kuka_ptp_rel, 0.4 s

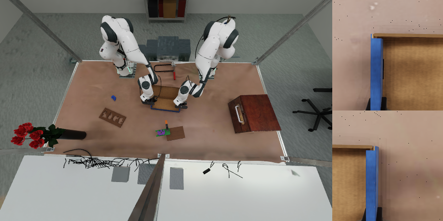R joints 71 32 -27 -123 27 150 30, 417 -147 26, 1 0 -100, -10 -99 0, 10. L joints -43 30 5 -120 -4 147 -31, 453 172 30, 1 2 -100, -8 -100 -2, 10. Camera 854 35 1063, -31 -2 -95, -2 100 -1

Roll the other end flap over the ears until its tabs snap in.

R: PTP_REL {A1 -0.52, A2 -1.20, A3 0.30, A4 -2.22, A5 -0.44, A6 1.15, A7 -2.78}
R: GRIP(0.0)
L: PTP_REL {A1 -1.96, A2 -0.75, A3 -0.22, A4 -1.72, A5 -0.18, A6 0.96, A7 -4.39}
L: GRIP(0.0)
